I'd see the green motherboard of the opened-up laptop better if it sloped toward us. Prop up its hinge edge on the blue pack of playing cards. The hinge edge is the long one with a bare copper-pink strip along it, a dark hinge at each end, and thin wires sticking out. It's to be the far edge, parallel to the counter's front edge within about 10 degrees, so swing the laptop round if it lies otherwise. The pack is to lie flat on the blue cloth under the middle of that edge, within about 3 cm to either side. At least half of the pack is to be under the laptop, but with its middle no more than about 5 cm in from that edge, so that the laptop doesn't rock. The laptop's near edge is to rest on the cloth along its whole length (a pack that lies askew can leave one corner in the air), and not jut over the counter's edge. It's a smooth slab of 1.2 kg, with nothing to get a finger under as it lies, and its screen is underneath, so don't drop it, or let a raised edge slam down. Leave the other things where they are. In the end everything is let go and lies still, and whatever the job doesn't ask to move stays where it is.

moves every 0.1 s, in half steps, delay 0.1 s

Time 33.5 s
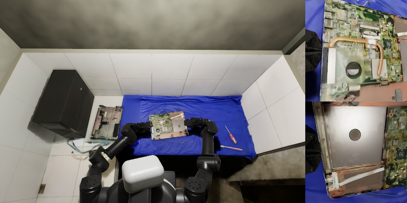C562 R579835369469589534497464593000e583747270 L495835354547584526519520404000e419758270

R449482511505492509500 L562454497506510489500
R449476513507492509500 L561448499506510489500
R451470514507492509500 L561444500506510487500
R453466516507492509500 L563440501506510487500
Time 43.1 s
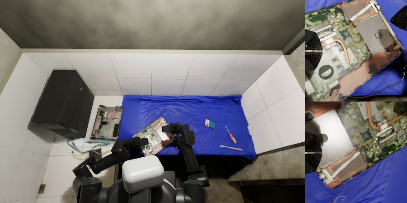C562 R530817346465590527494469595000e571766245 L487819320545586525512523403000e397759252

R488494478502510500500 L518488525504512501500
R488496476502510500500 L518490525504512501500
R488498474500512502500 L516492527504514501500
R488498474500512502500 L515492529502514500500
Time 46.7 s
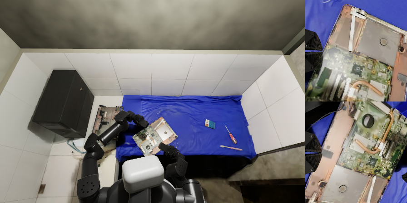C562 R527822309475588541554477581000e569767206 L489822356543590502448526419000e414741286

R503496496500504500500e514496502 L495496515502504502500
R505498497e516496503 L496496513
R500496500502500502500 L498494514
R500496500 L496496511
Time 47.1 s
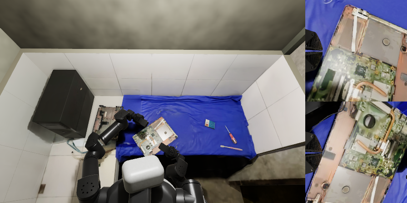C562 R528823308476588541556477580000e570766206 L488822358542591501447526419000e416740287

R504498499500502500500 L498496512504502501500
R502496498500504500500 L498496512
R500496498 L498496512502504500500
R500498498e513496498 L496496511
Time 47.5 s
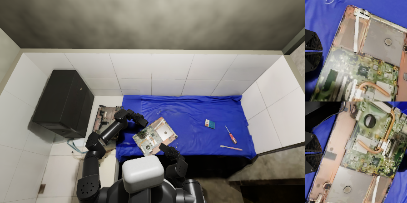C562 R528823307476588542557478579000e569766205 L487823359542591501446526420000e417739288

R502498498502502502500e513496498 L496496513
R502496498 L496496511
R503498496500502502500 L498496512502502500500
R504498499 L500494510
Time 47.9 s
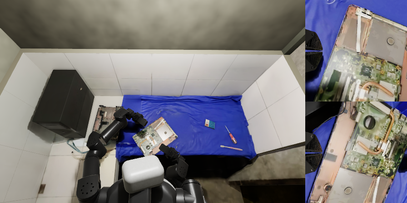C562 R528823306476587542558478578000e570765204 L486823360541591501445526421000e418738289

R502498500 L501494508
R502496502 L501494506
R501496504 L501494506
R501496504 L501494506
R501496504 L501494506
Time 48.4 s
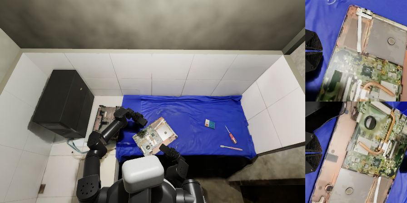C562 R528823305476588542559479578000e570765204 L486823361541591501444526421000e419738289

R502496502 L501496504
hold
hold
hold
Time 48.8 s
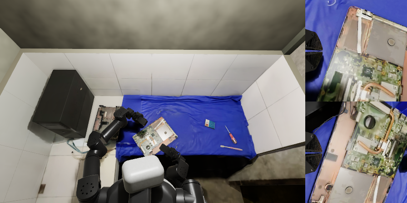C562 R528822306476587542559479578000e570765204 L486823361541591501444526421000e419738289

hold
R500512502 L502510500
R497524504 L504522499502502500500
R498532500 L505530495
R498532500498502498500 L503534492
R500532500 L503534492
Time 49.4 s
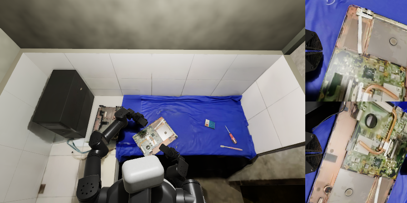C562 R528827306476587542559478578000e569766204 L487826362542591502443528422000e422738290

R496530501 L503532494500502502500
R498530502e506500503 L503532494
R498528502e507500507 L503528494
R497522504 L501522494
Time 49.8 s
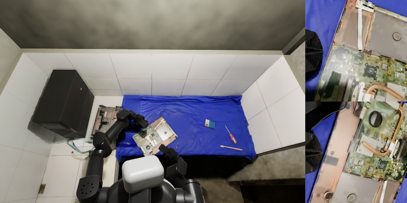C562 R528833307477588542559478577000e568766204 L488833361541591502443528423000e427739290

R491512507 L504514490
R490506508 L506508487
R488496512502498500500 L513502482498502500500
R485490514504498501500 L518500479498504498500
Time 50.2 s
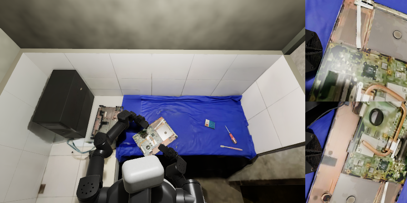C562 R527835308477588542559478578000e568766206 L489835360541591502442527423000e428740289

R485490514e510500512 L515502484
R481484517506498503500e512500514 L522500479496504497500
R478478523508496503500 L529498475497506495500
R476476522510494504500 L531498473497508495500
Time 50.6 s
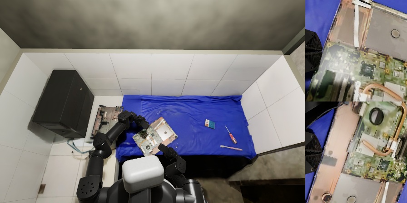C562 R527835308478588542560478577000e570766207 L490834359541591502442528423000e426741289

R473472526510494504500 L538496468495508493500
R472468530511494506500 L545494465495510493500
R470464531513494506500 L549492462493510491500
R470464531513494506500 L549492462493510491500
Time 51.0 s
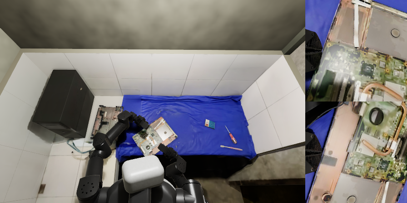C562 R527835308477588542559478577000e570766207 L489834359540591502442527423000e426741289

R468460531511494504500 L553488465495510491500e502496502
R468454533513494504500e507502517 L555482467496510489500e499496504
R468450533513494506500e509502516 L553478467495512491500
R470448531511494506500 L553474465496510489500
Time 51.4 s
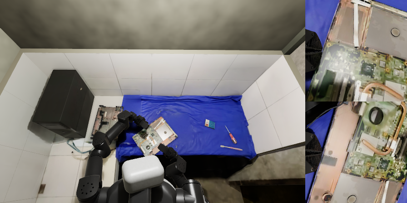C562 R527834309478588543559478577000e571766208 L489834359540592502442527423000e425740289

R471450529511494506500 L553474463496508489500
R472452532511492504500 L552474460494508489500
R474454530511492504500 L552476458494508489500
R474452530511492506500 L552476460494506489500
